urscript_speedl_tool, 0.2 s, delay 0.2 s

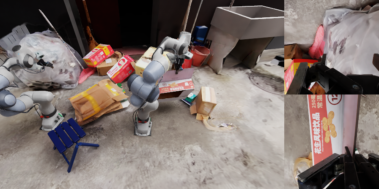R 320 658 926, 3 100 2, -21 -1 98, 2. L -962 754 1120, 3 86 51, -100 2 3, 88. Camera 1163, 1 71 70, 100 -2 0

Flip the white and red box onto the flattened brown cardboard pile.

speedl(in_tool([0.210, 0.176, -0.064, -0.05, 0.03, -0.04]), a=5) # right
rq_move(255) # right
speedl(in_tool([0.000, 0.000, 0.000, 0.00, 0.00, 0.00]), a=5) # left
rq_move(0) # left
